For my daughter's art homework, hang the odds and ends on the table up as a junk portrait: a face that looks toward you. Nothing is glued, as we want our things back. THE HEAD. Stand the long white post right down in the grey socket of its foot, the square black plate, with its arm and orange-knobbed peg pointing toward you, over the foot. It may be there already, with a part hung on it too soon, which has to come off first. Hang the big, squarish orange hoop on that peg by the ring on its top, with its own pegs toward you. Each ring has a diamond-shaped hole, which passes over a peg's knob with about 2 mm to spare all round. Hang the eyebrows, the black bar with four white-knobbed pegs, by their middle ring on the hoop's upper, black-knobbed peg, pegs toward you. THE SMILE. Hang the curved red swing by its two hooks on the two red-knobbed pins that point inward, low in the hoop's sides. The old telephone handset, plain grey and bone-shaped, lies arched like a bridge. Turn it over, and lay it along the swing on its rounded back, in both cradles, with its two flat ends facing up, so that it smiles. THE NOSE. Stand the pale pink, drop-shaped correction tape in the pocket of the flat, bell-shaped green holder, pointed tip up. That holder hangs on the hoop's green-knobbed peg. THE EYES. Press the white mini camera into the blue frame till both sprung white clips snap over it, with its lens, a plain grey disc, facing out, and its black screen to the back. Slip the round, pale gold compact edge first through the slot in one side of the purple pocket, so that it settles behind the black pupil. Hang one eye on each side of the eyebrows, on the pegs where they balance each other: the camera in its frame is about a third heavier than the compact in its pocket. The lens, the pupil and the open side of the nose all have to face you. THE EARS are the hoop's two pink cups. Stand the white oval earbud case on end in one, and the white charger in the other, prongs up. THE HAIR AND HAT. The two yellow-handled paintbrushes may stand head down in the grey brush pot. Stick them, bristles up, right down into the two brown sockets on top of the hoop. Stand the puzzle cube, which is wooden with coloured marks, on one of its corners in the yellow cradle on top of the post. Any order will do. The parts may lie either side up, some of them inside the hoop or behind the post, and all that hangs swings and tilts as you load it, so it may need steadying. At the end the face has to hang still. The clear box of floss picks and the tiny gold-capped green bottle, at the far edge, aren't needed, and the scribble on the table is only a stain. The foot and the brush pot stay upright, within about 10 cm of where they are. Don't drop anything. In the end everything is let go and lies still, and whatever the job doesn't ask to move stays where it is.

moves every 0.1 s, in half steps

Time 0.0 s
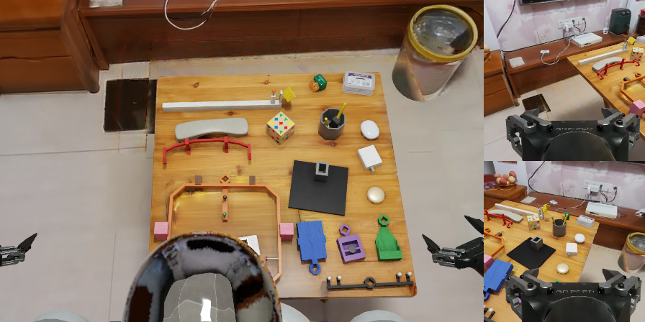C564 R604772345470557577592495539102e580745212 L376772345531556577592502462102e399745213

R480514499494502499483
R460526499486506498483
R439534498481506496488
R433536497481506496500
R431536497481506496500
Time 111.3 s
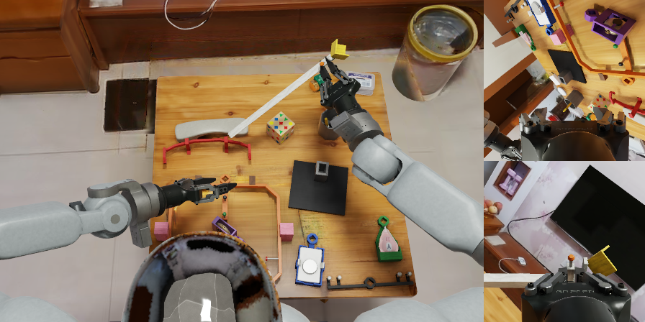C564 R544747435473514595572437529012e620714296 L490782373578547541438564545077e358702306

R520468467516488484490 L550530530512510502500
R517468463516488486490 L550530528512510502500
R519470461518486484490 L552534529511510505500
R518478465516488484490 L544530527508510503500e536538532
R521482463516488484490 L544528527510510503500e536538528
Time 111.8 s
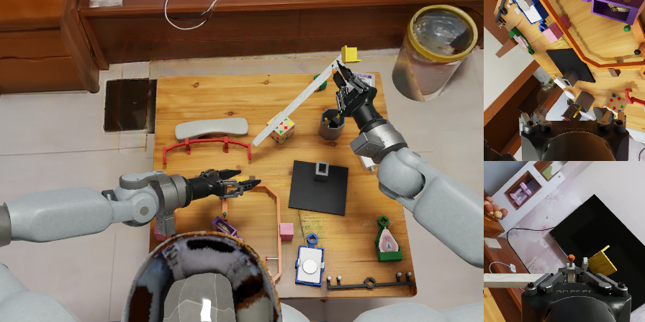C564 R548739426463503593558423526012e626706287 L504789380581545538442557558077e369711318

R522476455520486481490 L549530532510510503500
R524486467514492486490 L539520523508508503500
R523486461514488486490 L534524526508506503500
R523480447520482481490 L546528528510508503500
R543486446519484477490e511470448 L548528524510510503500
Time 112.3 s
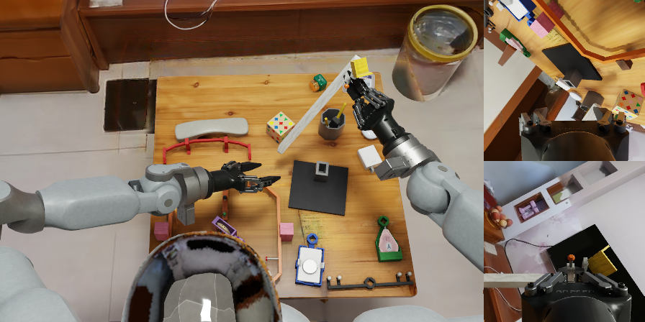C564 R552733414449494586542411518012e629699277 L517794385584543534447550568077e379717326

R540494452518484480490 L533524522506506503500
R536498467512488484490 L518520518504504503500
R533504477507492489490 L513514508e514516502
R528504480505492491490 L507512505502502502500e508514497
R526508482501494492490 L506506503
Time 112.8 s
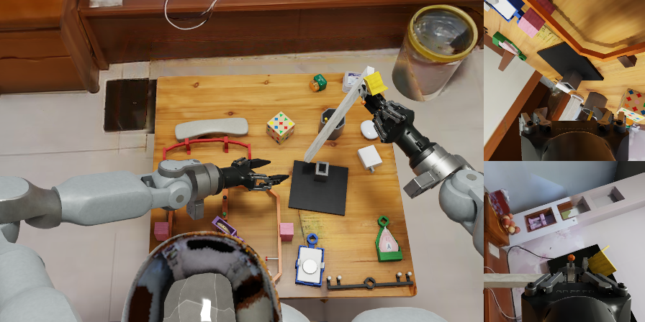C564 R558732405440493579530406514012e631694270 L521798388584543533448547571077e385720329

R523508487501494494490 L504502503
R519506489501494496490 L504502503
R517506494501498496490 L504502503502502500500
R515504494501498496490 L504500501
R511504492 L502502502
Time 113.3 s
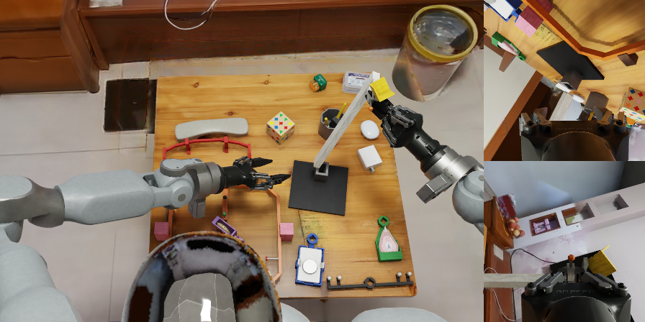C564 R562733402435494576525404514012e631692269 L522798389584543533449546572077e386721330

R513504494501498496490
R511506492 L502502502
R512504496500498498490
R508504499
R506502503
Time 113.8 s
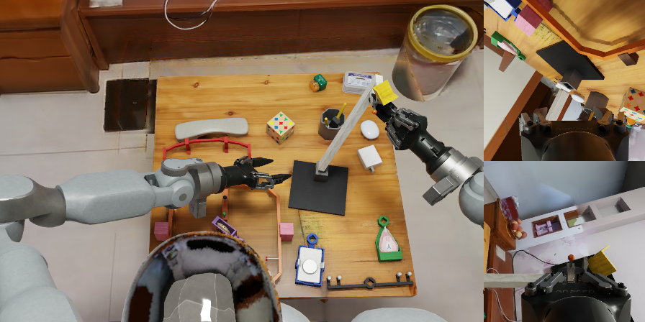C564 R563733401434495575524404515012e631691268 L523798389584543533449546572077e387721330

R504500501
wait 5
R503506504500502500490
R501512504500504500490
R498516502
R494518499
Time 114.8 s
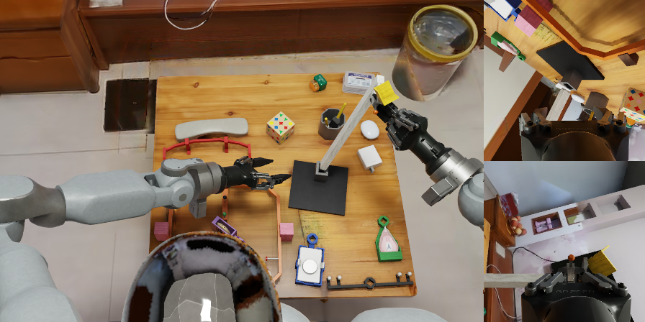C564 R564735401435495576523404514012e631692268 L523798389584543533449546572077e387721330

R496514499
R498512500
R500510502
R503508504
R507508505
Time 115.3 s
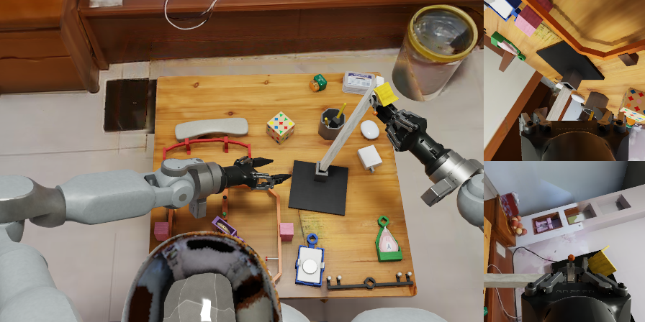C564 R565736402435495576524404514012e631693269 L523798389584543533449546572077e387721330

R507506505
R505506505
R503504506
R503504504
R500506502
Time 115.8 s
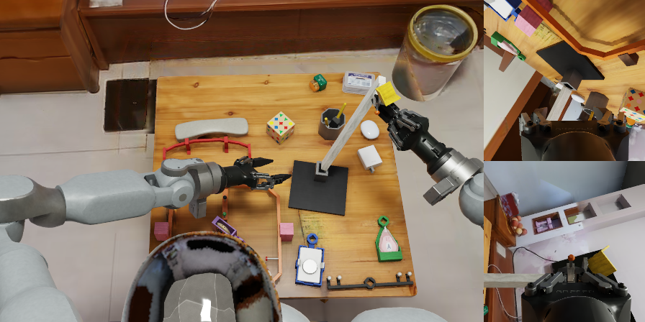C564 R566737402435495576524404514012e631693270 L523798389584543533449546572077e387721330

R498506500
R494508499500500498490
R494508499
R496506499
R496506499
R496508499
R496508499
R496506499
R496506499
R496508499
R496508499
R496506499
R496506499
R496508499
R498508498
R500500500
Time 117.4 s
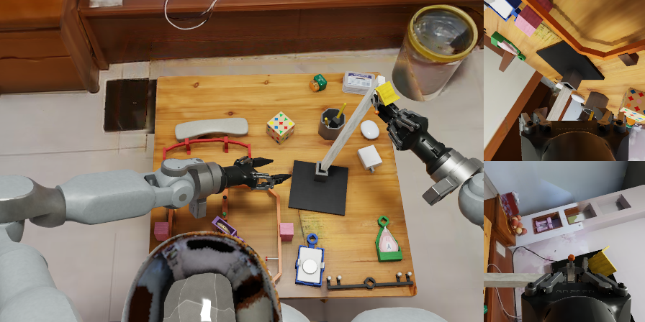C564 R565737403435495576523404514012e631693270 L523798389584543533449546572077e387721330

R502494502
R498494498
R493496495
R487500494
R487504492
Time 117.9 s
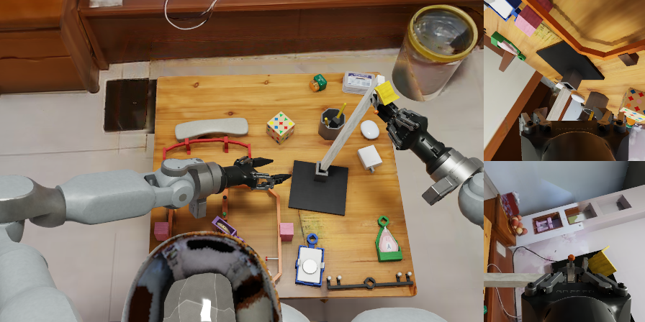C564 R565736402435495576523404514012e631693269 L523798389584543533449546572077e387721330

R491508493
R496512497
R500510500
R500508500
R502506502
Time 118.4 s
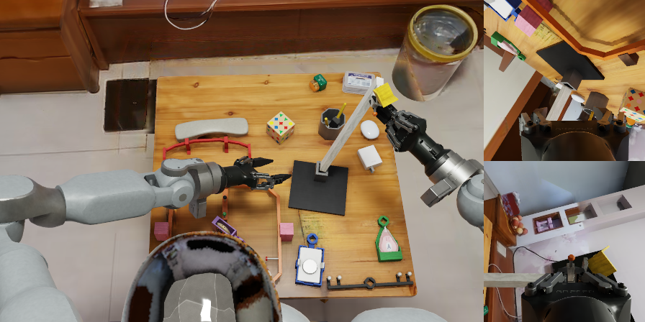C564 R565737402435495576523404514012e631693269 L523798389584543533449546572077e387721330

R504506503
R507506505
R505504507
R505506505
R503506504
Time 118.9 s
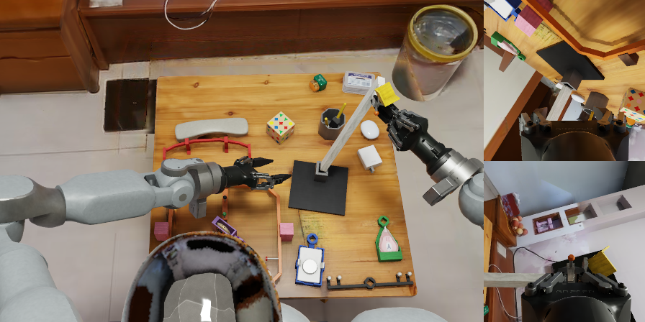C564 R565737402435495576523404514012e631693270 L523798389584543533449546572077e387721330

R498506500
R496508499
R496508499
R496508499
R496508499
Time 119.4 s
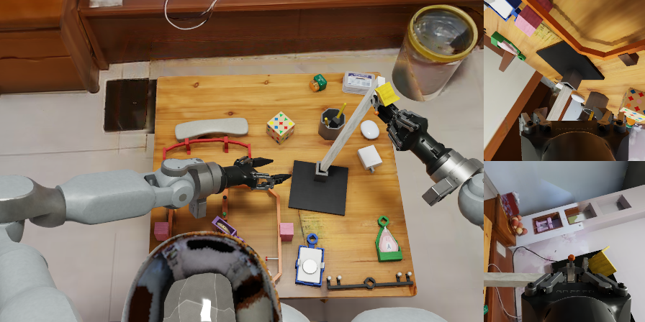C564 R565738402435495576523404514012e631694270 L523798389584543533449546572077e387721330

R496508499
R498506498
hold
hold
hold
R491500495502500498490
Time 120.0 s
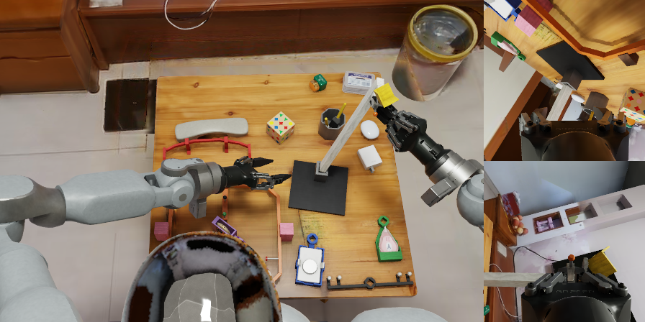C564 R565739402435496576523404514012e631694270 L523798389584543533449546572077e387721330

R485500490503500494490
R476498485505500491490
R469496482507500489490
R463498477508500487490
R456500471510500485490
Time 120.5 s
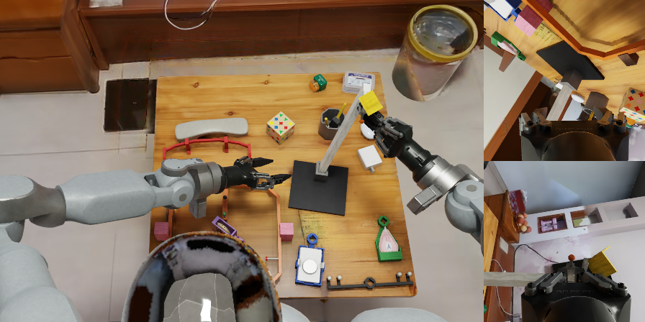C564 R557739398435498576512401508012e631692268 L523798389584543533449546572077e387721330

R454502472508500487490
R454504472508500487490
R471502482505500493490
R480504484503498496490
R478508485505500493490
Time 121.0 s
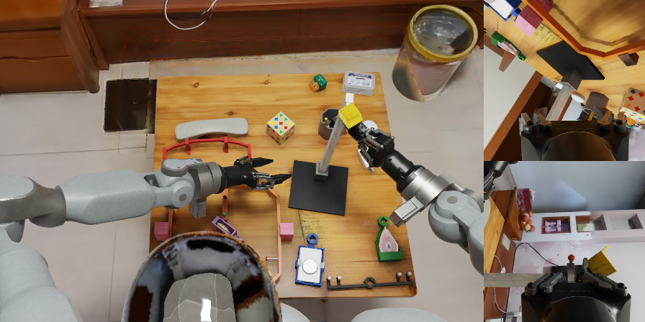C564 R548741393435500576503400502012e631691267 L523798389584543533449546572077e387721330

R485504490
R491508493
R491514495502500498490
R492520497
R496516501
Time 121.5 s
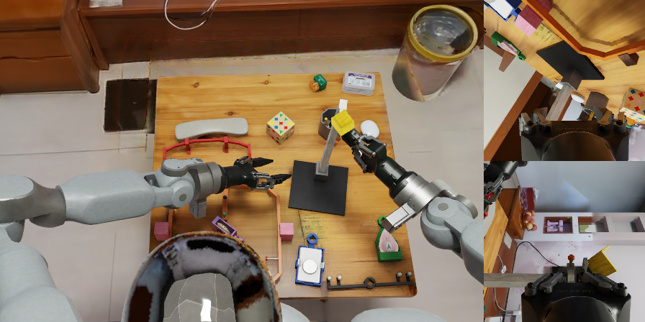C564 R546744391435500576500400501012e631692268 L523798389584543533449546572077e387721330

R500512502
R502510500
R502510500
R502510502
R500506502
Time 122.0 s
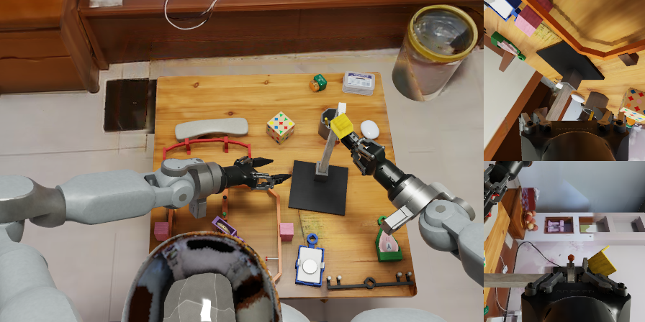C564 R546747391435500576501400501012e631694269 L523798389584543533449546572077e387721330

R500506502
R500506502
R502504502
hold
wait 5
R502502500498500500514
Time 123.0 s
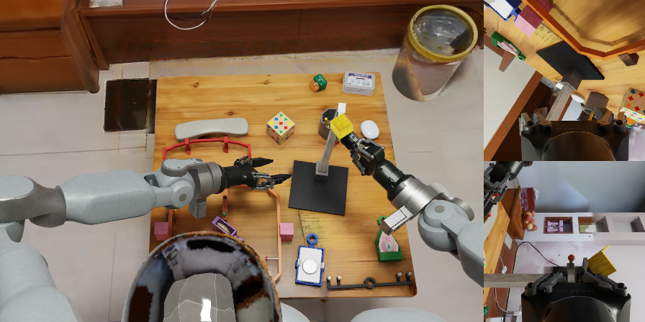C564 R546748391435500576501400501012e631694269 L523798389584543533449546572077e387721330

R502502498498500500508
R502502498500500500506
hold
hold
R500496500
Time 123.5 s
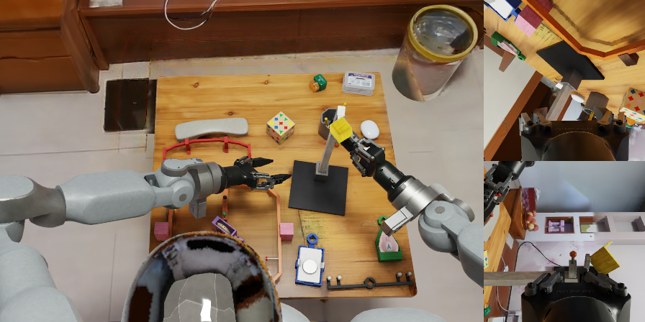C564 R546749391435500576501400501019e631694269 L523798389584543533449546572077e387721330

R500496500
hold
R498496500
R498496500
R498496500
R498496500
R498496500
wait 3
R512498484 L496506515503500506500
R524498471 L494512529508498511500
R539506459497500496500 L486518550511496519500
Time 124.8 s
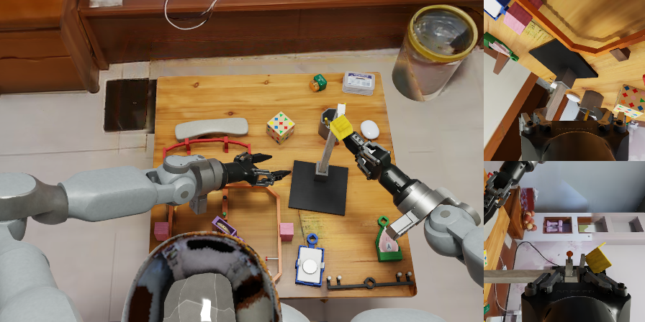C564 R550747388434500576501400500019e631691267 L522800393582546535446541573077e388720331

R542506452497498494500 L483526557511498523500
R552506453502492484500 L482524563513496523500
R559508458505488473500 L480526561511496523500
R572508464504488467500 L483524553511496521500
R570504465504488467500 L483520555511496519500e522502511
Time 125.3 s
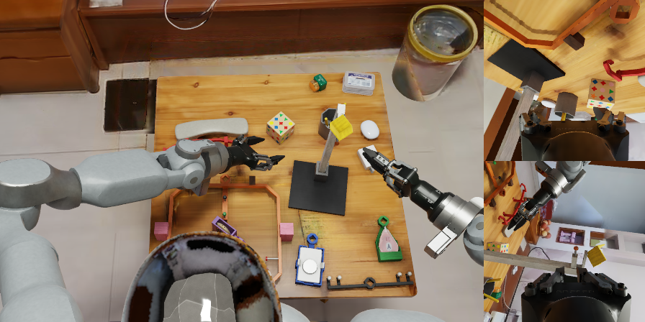C564 R562749375428512568482402498019e631680258 L518806408571557542438522575077e394718337

R546498482503494479500 L490516530506498511500
R546500482503492479500 L490510530505498509500
R554502469504486471500 L488516534506498513500
R550498483503494479500 L491510525505498509500
R546498482504494481500 L491508523505498509500
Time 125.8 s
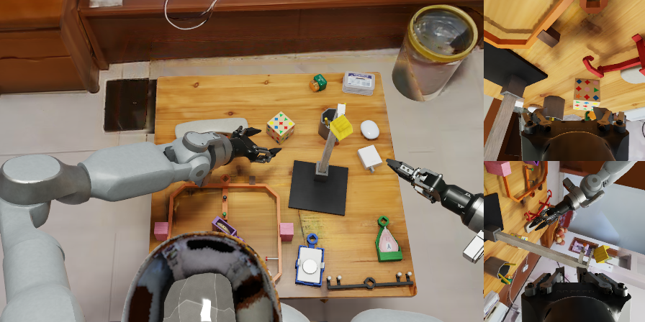C564 R573750369426525562463407492019e629672253 L516809415564561546435512575077e398718339

R552504467505488473500 L487514528506498511500
R548500482503494479500e493468491 L493506521503498508500
R546498482503492479500e493468495 L490508517503498508500
R554506465505486473500 L492510519503498508500
R548502480504494481500 L496506513503500506500
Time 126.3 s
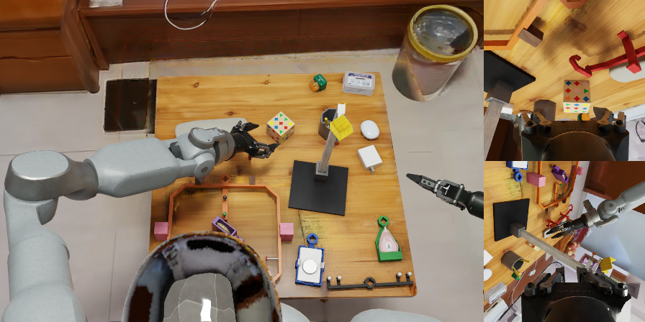C564 R584750362426538556446417484019e627665250 L515811420560563549433506574077e402718340

R546502480501494480500 L494506513503500506500
R552504465502488471500 L492508515503498506500
R546498480503494479500 L493504511
R540500483504494483500 L495504507503500504500
R539504475503490479500 L495504507
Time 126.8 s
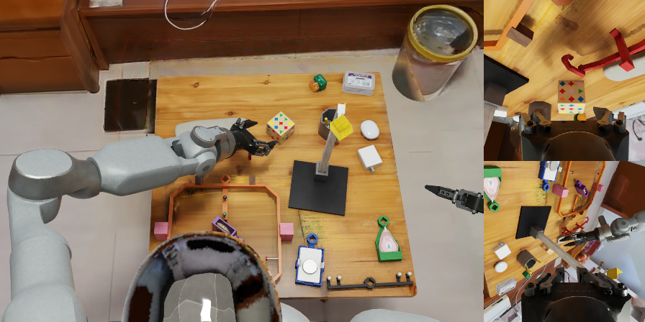C564 R593751355430550550433429477019e625660247 L514812422558564551433502574077e403718341

R548502478501492480500 L497504504
R526500486501496490500 L496502503
R523500489501498492500e494480503
R522502485500496488500e492478503 L498502500
R524504487500496488500
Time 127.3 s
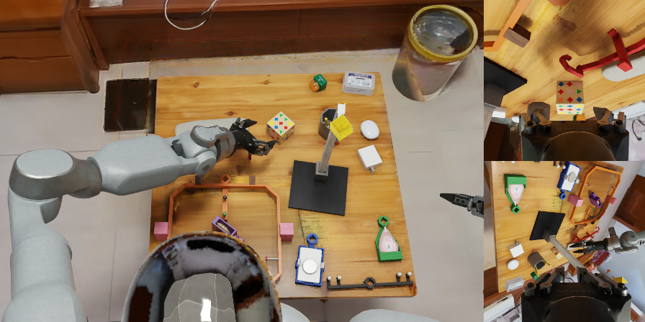C564 R600751352433557548427437473019e624656246 L514812422557564551433502574077e403718341

R519502489501496492500
R517502490501498494500
R515500494501498494500 L500500502
R515502492501498494500 L500500502500500502500
R513500492501498494500
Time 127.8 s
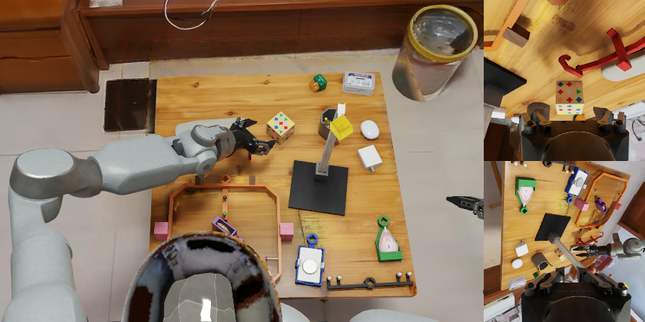C564 R603751350435560547424442469019e623655245 L514812423557564551433501574078e404717341

R515502492
R511500494499498496500
R508502497
R504500497
R504502497
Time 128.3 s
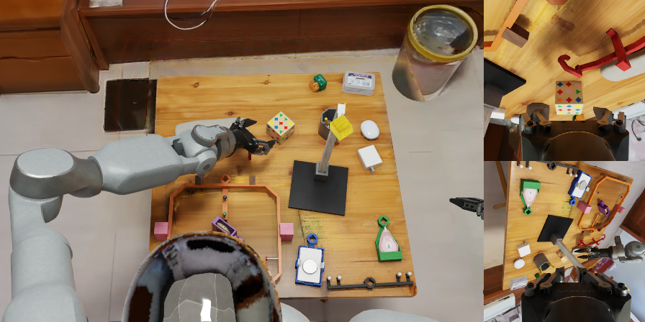C564 R604751349436561546423444469019e623654245 L514812423557565551433501574078e404718341

R504502497
R504502497
R504502497
R504502497
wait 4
L509512509
L521524519
L523530523
L515528522
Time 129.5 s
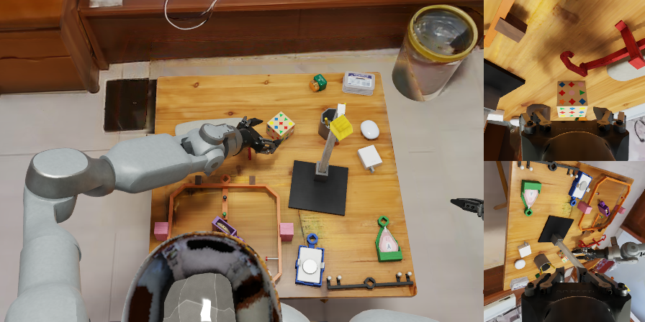C564 R605751349436562546423444469019e623654245 L518816426557565550433501574078e410720342

L509524521
L504514512
L503512510
L507512509
L509514509
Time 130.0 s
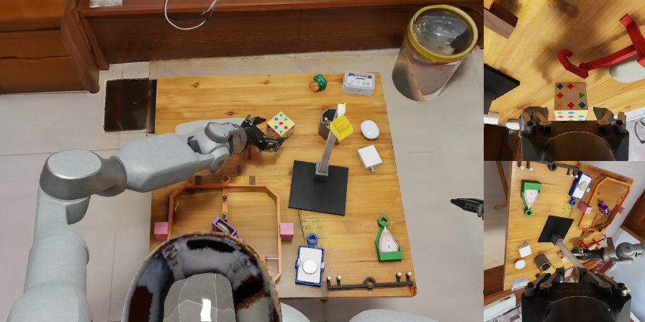C564 R605751349436562546423444469019e623654245 L521819429557565551433501574078e415722343

L505512507
L503510508
L505510505
L505510505e509516493
L503510506e507518493
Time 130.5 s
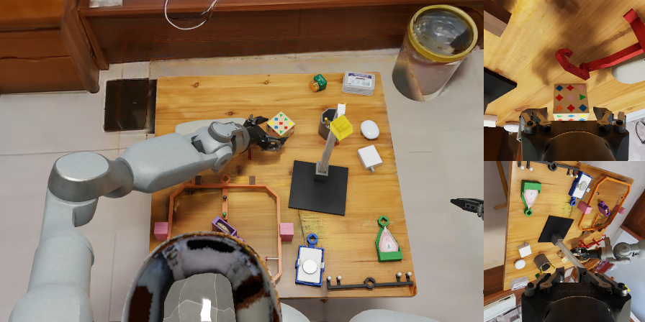C564 R605751349436562546423444469019e623654245 L522821430557565551433500574078e418724342

L501504504
hold
hold
hold
L500500500500498500460
